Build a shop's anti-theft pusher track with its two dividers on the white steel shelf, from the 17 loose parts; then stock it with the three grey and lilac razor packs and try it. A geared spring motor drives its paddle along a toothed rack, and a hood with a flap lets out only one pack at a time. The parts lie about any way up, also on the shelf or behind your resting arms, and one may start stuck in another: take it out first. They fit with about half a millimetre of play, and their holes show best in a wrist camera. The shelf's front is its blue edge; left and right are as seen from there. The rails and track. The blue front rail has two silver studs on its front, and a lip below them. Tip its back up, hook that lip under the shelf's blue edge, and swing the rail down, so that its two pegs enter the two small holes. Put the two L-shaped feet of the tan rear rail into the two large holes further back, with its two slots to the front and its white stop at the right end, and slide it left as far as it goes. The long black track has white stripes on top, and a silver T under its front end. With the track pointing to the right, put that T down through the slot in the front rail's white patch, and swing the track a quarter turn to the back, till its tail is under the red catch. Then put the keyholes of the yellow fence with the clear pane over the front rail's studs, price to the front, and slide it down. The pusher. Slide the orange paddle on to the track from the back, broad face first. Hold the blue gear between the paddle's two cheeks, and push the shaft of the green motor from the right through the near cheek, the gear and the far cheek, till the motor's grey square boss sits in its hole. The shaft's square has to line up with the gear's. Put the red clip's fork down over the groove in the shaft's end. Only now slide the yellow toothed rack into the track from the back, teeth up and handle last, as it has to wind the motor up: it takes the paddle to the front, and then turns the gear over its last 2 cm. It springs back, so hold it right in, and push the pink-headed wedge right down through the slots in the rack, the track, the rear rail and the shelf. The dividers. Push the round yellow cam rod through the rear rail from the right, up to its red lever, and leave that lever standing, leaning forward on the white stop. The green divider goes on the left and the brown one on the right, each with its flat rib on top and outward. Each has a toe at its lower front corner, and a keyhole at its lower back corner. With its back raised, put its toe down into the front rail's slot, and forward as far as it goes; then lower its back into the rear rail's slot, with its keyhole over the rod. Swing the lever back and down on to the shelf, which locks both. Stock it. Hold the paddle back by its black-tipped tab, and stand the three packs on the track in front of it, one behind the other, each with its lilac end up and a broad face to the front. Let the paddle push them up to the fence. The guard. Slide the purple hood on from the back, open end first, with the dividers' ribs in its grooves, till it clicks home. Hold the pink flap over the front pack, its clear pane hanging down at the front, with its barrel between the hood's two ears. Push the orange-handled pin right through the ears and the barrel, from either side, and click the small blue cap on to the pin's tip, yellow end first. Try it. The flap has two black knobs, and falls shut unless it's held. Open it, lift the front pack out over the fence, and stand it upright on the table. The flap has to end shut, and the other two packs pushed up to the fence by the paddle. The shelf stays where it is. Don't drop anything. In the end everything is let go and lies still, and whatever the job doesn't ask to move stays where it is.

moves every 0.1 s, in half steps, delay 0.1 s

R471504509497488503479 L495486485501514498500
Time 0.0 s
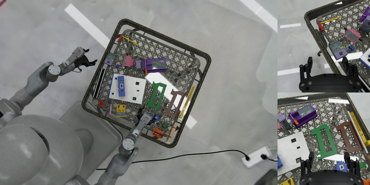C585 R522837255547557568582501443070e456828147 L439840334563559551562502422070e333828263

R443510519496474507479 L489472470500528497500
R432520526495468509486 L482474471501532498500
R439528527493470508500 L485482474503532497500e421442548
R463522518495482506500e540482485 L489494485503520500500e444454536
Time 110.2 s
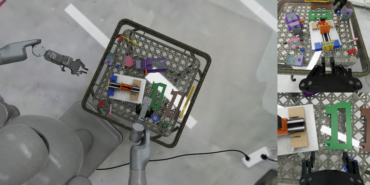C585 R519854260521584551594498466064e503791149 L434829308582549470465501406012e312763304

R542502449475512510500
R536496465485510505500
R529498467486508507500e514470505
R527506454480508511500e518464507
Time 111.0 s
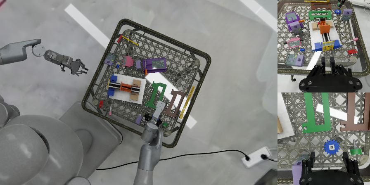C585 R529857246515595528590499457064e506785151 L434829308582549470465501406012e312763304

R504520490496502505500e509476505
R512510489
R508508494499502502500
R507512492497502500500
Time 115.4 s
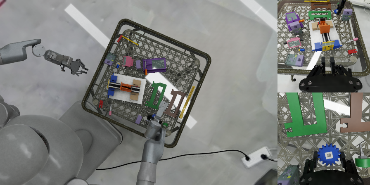C585 R530872244511597523589500455051e509779158 L434828308580551468466495406014e313763305

R486426525510492495490 L535438517481494513507
R477438538515490492490 L536458513485494511500
R463448542517486493490 L535468509484494512500
R480466525512492495490 L522476506491498508500
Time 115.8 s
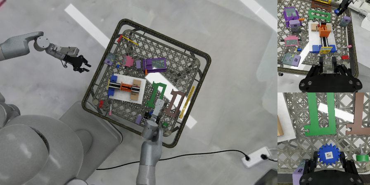C585 R526860250512594530592501460051e510776155 L439820311577554465472479406021e317761308

R481468528514490493490 L523478507491498508500
R471462539515488492490 L529476507484496512500
R459456547518484492490 L536470507484496512500
R479472530512490492490 L524480505492498506500
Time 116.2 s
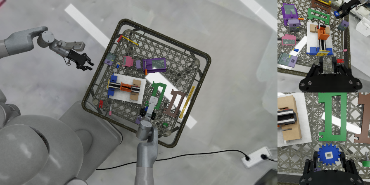C585 R520853257513590541595501468051e510775154 L444815312573556461477467408021e324759311

R478474528512490495490 L526482504491496508500
R471466539517488493490 L533478505484494512500
R461462545521486492490 L540474506484496512500
R459462547519484490490 L543476506483494514500
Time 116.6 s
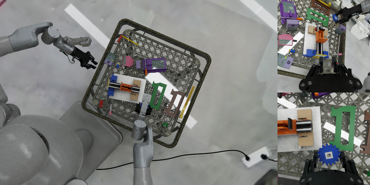C585 R514847265514584552597500475051e510775153 L450812313570557458483456412021e331757315

R456464547518484492490 L546478503483494514500e554498518
R458464548519484493490 L544480501484496512500e553502515
R457466550521484492490 L550494491482496511500
R455466548519484490490 L557504486484494512500
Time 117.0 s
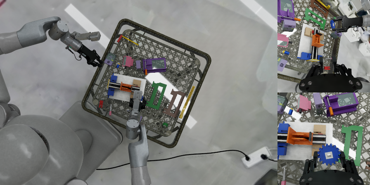C585 R505838276512574566599496486051e510776155 L460807313567558452492442419021e343756318

R453470544518484492490 L555508482487496512500
R455470546519484493490 L540514482493500508500
R454472547519482493490 L527518481
R455472546518484492490 L521520482
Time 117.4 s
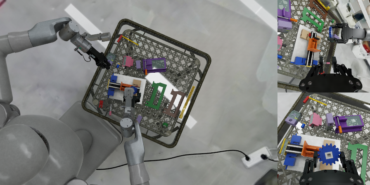C585 R498832284509564576600492495051e510777158 L467809310564558450497437423021e351756320

R455472546518484492490 L512512489
R454472547518484492490 L504504495
R458476543517486493490
R475488526510492495490e495518514
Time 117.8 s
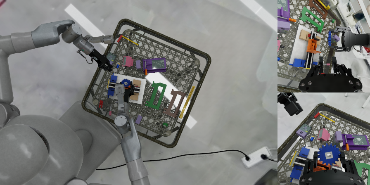C585 R489826294503553585599487504051e510779162 L469811308564558450497437423021e353757320

R482492521507492495490e496516510
R482490521510492495490
R483486522510494495490
R486492517505494497490
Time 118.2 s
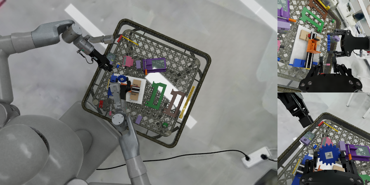C585 R484822299500547588598483509051e509781165 L469811308564558450497437423021e353757320

R487494515505494497490
R491494513505496497490
R492496512505496497490
R492496512503496497490
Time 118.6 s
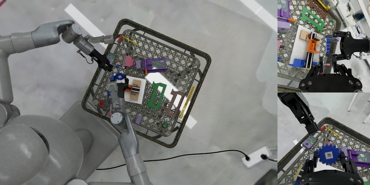C585 R482821301498543590598482511051e509782167 L469811308564558450497437423021e353757320

R492498509503496497490
R492496509
R498498506
hold
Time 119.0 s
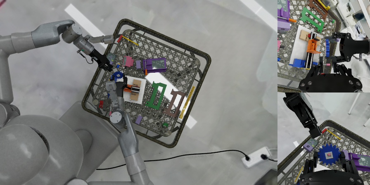C585 R480820303496542591597481513051e509782168 L469811308564558450497437423021e354757320

R504502501
R504502501
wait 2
L511506491
L519512485497500500500
L513510485
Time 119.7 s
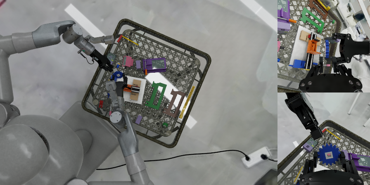C585 R480820303496542591597480513051e509782168 L471812307564558450497437423021e354757320

L509510489
L511510491
L508508491
L507508492
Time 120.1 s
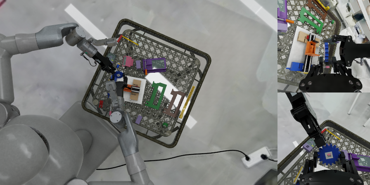C585 R480820303497542591597480513051e509782169 L473814305564558449497436423021e357758320

L508508494
L509508492
L508506494
L507506492
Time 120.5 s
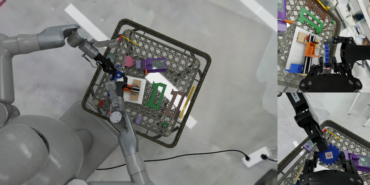C585 R480820303496542591597480513051e509782169 L475816304564558449497436423021e358758320

L504504495500500500480
L500502497500500500480
L498500499500500500489
L498498499498500499494
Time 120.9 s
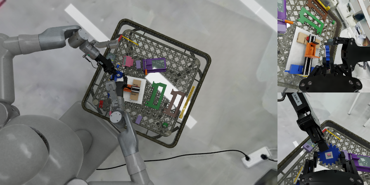C585 R480820303496542591597480513051e509782169 L475816304564558450497436423008e359759320

L498498499498500499494
L498498499500500500494
hold
hold
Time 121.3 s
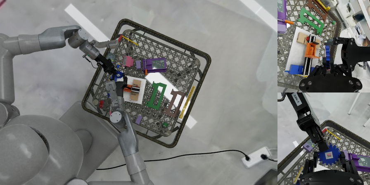C585 R480820303496542591597480513051e509782169 L475816304564558450497436423008e359759320

hold
hold
R500498500500500500514
R500500500500500500511
R500500500500500500510
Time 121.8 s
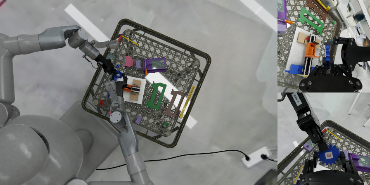C585 R480820303496542591597480513056e509782169 L475816303564558450497436423008e359759320

hold
hold
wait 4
R501496493
R500492484
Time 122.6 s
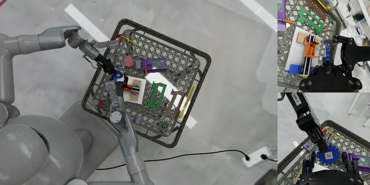C585 R480820303496542591597480513061e509782168 L475816303564558450497436423007e359759320

R501486474
R502484467
R501480459 L504500495510506506494
R501478453 L506500490522510511494
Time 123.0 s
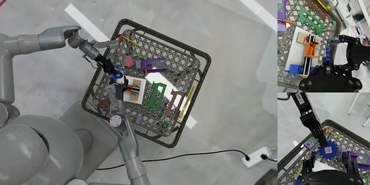C585 R480818296496542591597480513061e509780162 L475816303562560450497438422008e360758320

R521494449500506503482 L512502484525510511494
R537512445497510503482 L511510481521510510494
R544524443495510506488 L510516482521510510494
R543528445495510506500 L512516484521510510494
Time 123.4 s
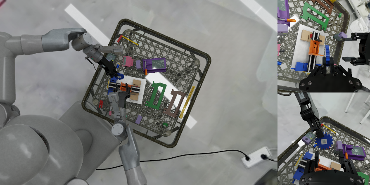C585 R486817287500542591598481509045e509778152 L477818301555571456496450414007e364754319

R545534446495512506500 L512516484519510509494
R540538448495512506500 L512516484519508509494
R523526467496506505500e488504468 L506512490512504508494
R523526467498506506500e487504470 L508510485512506508494
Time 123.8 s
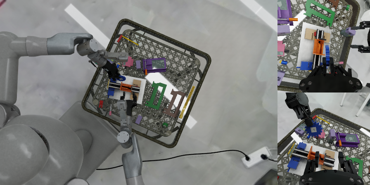C585 R494823278505545589599484502044e506775143 L479820298549579463494461408008e371751318

R536530459498510506500 L511516488516508509494e536474489
R548540449493512505500 L513518485519510509494e543470484
R529528467495506503500 L508510491513506506494
R530528468496508505500 L508510491513504506494
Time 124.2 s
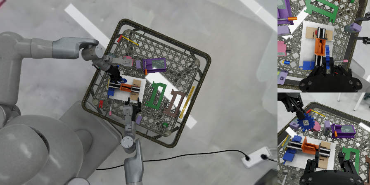C585 R502829270509548587599487497044e504774136 L481823295542586470491471405008e378747316

R537532461498510506500 L509518489516506509494
R548542449495512506500 L513520482518510510494
R529528467496508505500 L509512489513506506494e531476482
R528528468496508505500 L508512491513504506494e531472479
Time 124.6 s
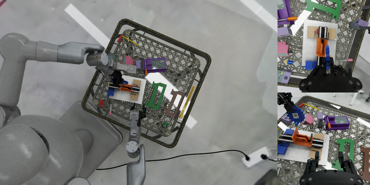C585 R509835263514549586599489491044e502773131 L483826293536590477488480403008e384745313

R534534461498508506500 L509516492519506509494
R548544449495512506500 L512518484521510510494
R530528465496508505500 L508512488513506506494
R526526467496508505500 L508512491513506506494
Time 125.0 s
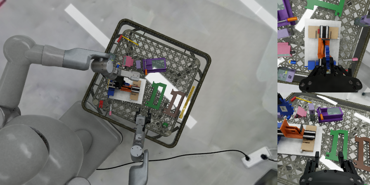C585 R516840255517552584599492485044e500771128 L485829291531594486485490402008e392741308

R534534461496510505500 L511518491516506509494e542478467
R546544450495512506500 L514520483519508509494e550474458
R528528468496508505500 L508512494514506505494
R529526467496508505500 L503504497506502502494
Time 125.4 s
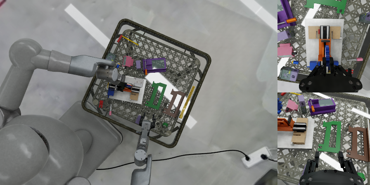C585 R523846248521554582598494479044e499770126 L487832289526596494481499402008e398739304

R536534459498510506500
R548542449495512506500
R526528467496508505500 Le505486491
R528526468497508503500 Le505484488
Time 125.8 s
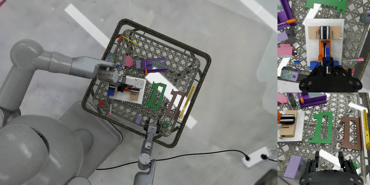C585 R530852241524556579596496474044e498769125 L487832289525597495481499402008e399738303

R537534461498510506500
R544540453495510506500
R528528468497508503500
R522522474497506503500
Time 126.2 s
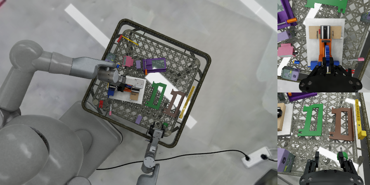C585 R536857235527558577595498469044e498769125 L487832289525597495481500402008e399736302

R521522476497506503500
R521520476497506503500
R513518482499504504500
R510514485
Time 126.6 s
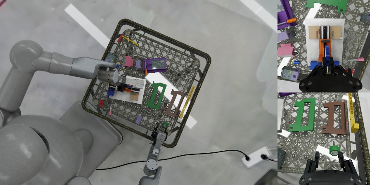C585 R541861230529560575594498465044e498770125 L487832289525597495481500402008e399736302

R508512488500504503500
R508512491
R507512492499504502500
R505510491
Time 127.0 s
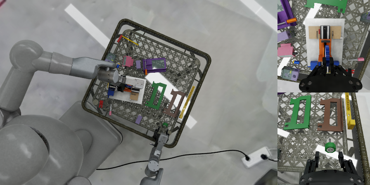C585 R543863228530560574593499463044e498770125 L487832289525597495481500402008e399736302

R505510491
R502508494
R500506497
R497502500
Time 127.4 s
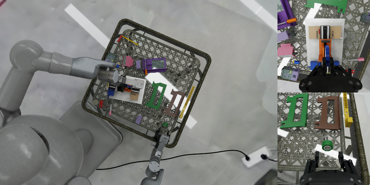C585 R544864227531561573593498463044e498770125 L487832289525597495481500402008e399736302

hold
hold
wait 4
R502512513500502503500
R504520522
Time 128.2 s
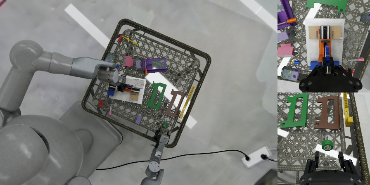C585 R544865228530561574593500462044e498771126 L487832289525597495481500402008e399736302

R505516518502500501500
R507512514
R508512512
R505510512
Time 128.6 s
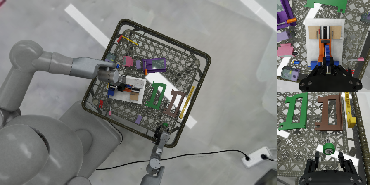C585 R545868231530560574593501462044e500774128 L487832289525597495481500402008e399736302

R508508509
R508508509
R506508511
R505506510
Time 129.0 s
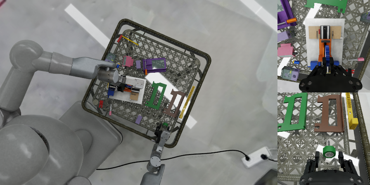C585 R546870233530560574593501462044e500776131 L487832289525597495481500402008e399736302

R505504507
R505504507
R506502505501500498460
R503500503501500498460
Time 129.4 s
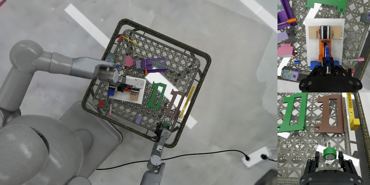C585 R546871234530560574593501462038e501777132 L487832289525597495481500402008e399736302

R503500500500500500469
R503500500500500500472
R503500500500500500472
R503500500500502500472
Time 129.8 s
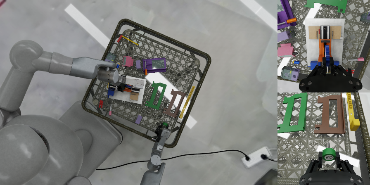C585 R546871234530560574593501462029e501777132 L487832289525597495481500402008e399736302

hold
hold
hold
hold
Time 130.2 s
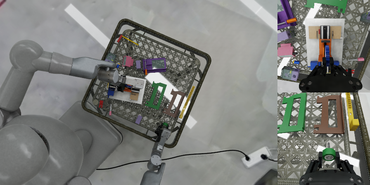C585 R547871234530560574592501462029e501776131 L487832289525597495481500402008e400737302

R499470502 L500522500
R497440503 L502544501
R506446502 L496540502
R490454515502496494490 L496522499
R468454525502494494490 L500510500
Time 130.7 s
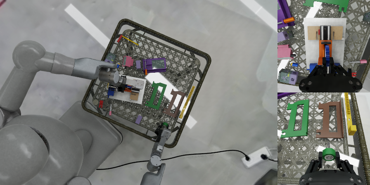C585 R545863235530560574592501462029e500773129 L487838289525597495481500402008e401739302

R464446532504492493490 L497512500
R460460534504492493490 L499510502
R450470539507492492490 L499508502
R445478539507490492490 L500506500
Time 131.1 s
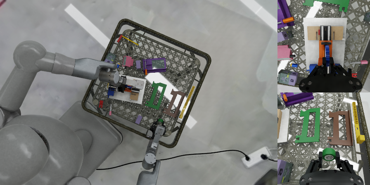C585 R536854242529557577594498466029e500772128 L487839289525597495481500402008e401740302

R440484541508490494490 L498504499
R438488541508492494490 L497504500
R438492541508492494490
R436492540510492495490
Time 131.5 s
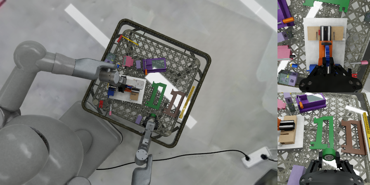C585 R526852249527552581596495471029e500774129 L487839289525597495481500402008e401740302

R435494538511492496490
R435494538510492498490
R435496538511492499490
R435496538514492499490e497540516
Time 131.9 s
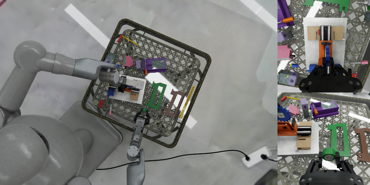C585 R512850258524544586597495475029e501779133 L487840289525597495481500402008e401740302

R434498536513494498490e494542516
R433500534514496499490
R433500534514494502490
R440502530511494502490
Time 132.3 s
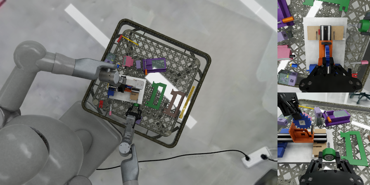C585 R499850265521535591598497478029e500786137 L487840289525597495481500402008e401740302

R462502520508498499490
R471508515507498498490
R474512515506498500490
R475512513507498501490
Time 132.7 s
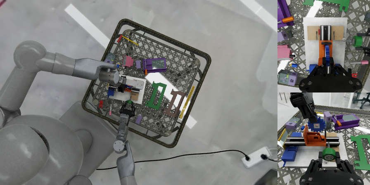C585 R493851268520531593598498479029e500791140 L487840289525597495481500402008e401740302

R478510510506498500490
R483510507
R486506507503500500490
R489504506506500500490
